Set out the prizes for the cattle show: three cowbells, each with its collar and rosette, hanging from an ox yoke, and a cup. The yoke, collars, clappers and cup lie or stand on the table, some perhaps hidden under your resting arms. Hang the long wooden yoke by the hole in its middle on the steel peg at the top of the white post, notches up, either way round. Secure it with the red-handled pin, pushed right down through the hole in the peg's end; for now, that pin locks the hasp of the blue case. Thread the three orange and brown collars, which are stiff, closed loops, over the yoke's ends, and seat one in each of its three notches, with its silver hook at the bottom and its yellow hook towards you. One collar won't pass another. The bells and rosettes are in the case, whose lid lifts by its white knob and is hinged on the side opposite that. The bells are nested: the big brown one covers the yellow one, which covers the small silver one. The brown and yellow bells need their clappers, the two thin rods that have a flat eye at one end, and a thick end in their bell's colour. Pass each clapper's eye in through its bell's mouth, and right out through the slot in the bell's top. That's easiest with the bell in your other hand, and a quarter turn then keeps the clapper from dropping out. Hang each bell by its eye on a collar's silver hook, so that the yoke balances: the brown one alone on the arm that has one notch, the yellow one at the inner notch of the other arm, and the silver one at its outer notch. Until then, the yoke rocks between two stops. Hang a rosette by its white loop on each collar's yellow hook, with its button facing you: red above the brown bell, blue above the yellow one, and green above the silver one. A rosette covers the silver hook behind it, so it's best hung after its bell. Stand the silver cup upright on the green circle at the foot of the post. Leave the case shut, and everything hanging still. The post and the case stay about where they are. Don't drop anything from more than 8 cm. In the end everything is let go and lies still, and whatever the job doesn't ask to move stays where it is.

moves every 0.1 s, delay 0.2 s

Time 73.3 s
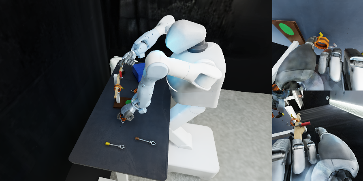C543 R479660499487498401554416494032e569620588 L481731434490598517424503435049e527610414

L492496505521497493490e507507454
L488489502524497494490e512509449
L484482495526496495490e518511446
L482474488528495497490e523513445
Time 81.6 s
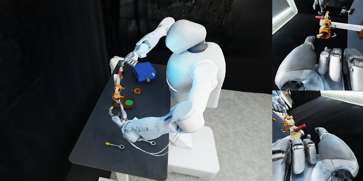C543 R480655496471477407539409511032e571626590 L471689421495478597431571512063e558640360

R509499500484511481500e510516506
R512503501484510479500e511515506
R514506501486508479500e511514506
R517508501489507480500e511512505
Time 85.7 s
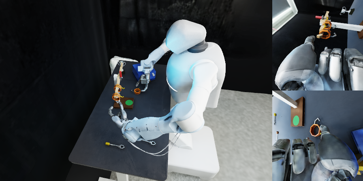C543 R508731513426550455448500585066e584659590 L471689421495478597431571512063e559640360

R495510497
R498505498e491497498
R498504498e491494499
R496505499
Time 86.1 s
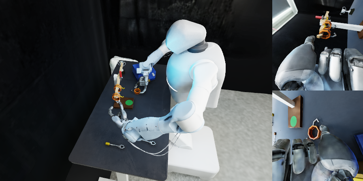C543 R506735512427551455448500585066e582662588 L471689421495478597431571512063e559640360

R497506498
R497506498
R498503498500500500460
R500500499500500500460
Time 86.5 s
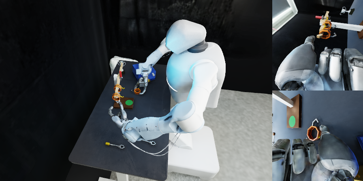C543 R505737512426550455448500585066e579661588 L471689421495478597431571512063e559640360

R500500500500500500460
R500500501500500500460
R500500501500500500460
R500494500
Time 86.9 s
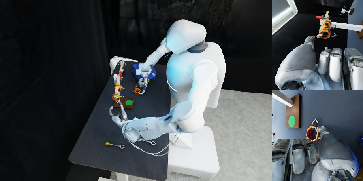C543 R505737512426550455448500585049e579661587 L471689421495478597431571512063e559640360

R500488500
R499489501e497489504
R500489501e497488504
R499486500
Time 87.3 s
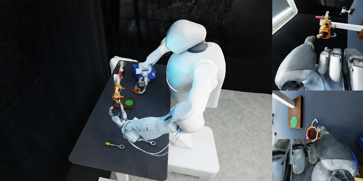C543 R505734512427551455448500585049e579659588 L471689421495478597431571512063e559640360

R499490501
R500496501
hold
hold
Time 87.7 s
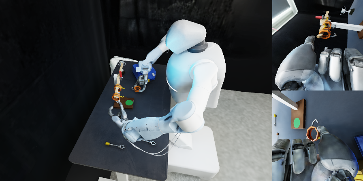C543 R505730512426550455448500585049e579656589 L471689421495478597431571512063e559640360

hold
R500499500501499501490e500499500
R499496498502496503490e498497500
R498493497504493506490e495493500
R498490495507490510490e493489500
R497487495510487512490e491486500
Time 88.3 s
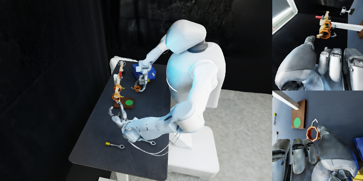C543 R504728511427549452443495582049e578655590 L471689421495478597431571512063e559640360

R496485496511485514490e490483500
R496484498513483516490e490480500
R496483500515482517490e490477500
R495482503516481517490e491475500
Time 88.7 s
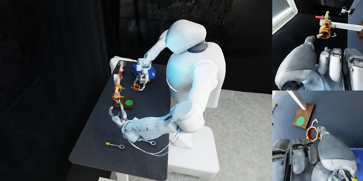C543 R503723510429543444430468564049e574647590 L471689421495478597431571512063e559640360

R494481507517480518490e493473500
R494480510518480518490e495471500
R494480512519481518490e497470500
R494480515520482518490e499471500
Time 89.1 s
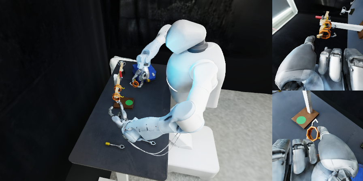C543 R501715513436541435429436530049e571636590 L471689421495478597431571512063e559640360

R494479518520482517490e502471500
R493480519519484515490e504472499
R493480520518486514490e505474499
R494480520517488513490e507476499
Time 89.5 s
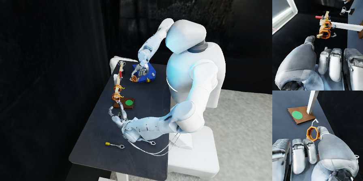C543 R498706521443546432445417490049e572624590 L471689421495478597431571512063e559640360

R494481518515490511490e508479499
R495484516513491509490e507483499
R497487514511493508490e507486500
R498490509507495505490e505490500
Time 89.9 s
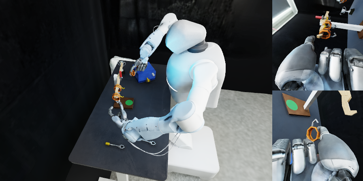C543 R495699529446553434463415462049e574615589 L471689421495478597431571512063e559640360

R498494505504497503490e503495500
R499498502e501498500
hold
hold
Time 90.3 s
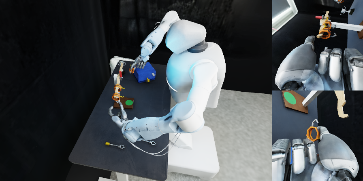C543 R495696532446555436470416454049e576612589 L471689421495478597431571512063e559640360

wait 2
Re500500500
R498499501502499501490e500500500
R495498503503498503490e500500500
R493498506504498505490e500500500
R492498507506497506490e500500500
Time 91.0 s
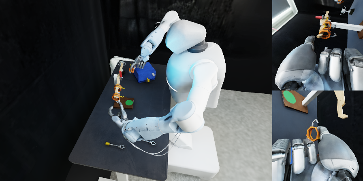C543 R494695532446555436473417452049e576612589 L471689421495478597431571512063e559640360

R490496508507495507490e500501500
R488495509508495508490e501501501
R487495510509494509490e500501501
R485493511510493510490e500501501
